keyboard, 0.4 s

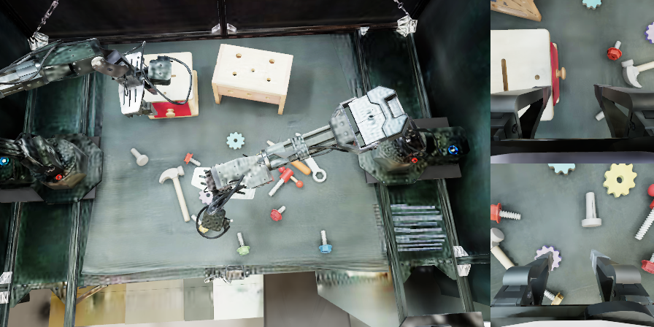R -44 913 218, 0 99 15, 97 4 -25, 49. L -229 822 411, 34 94 0, 4 -1 -100, 51. Camera 995, 0 96 29, 100 0 0

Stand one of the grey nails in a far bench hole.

R> d9 s7 k1 q2 l1 L> x1
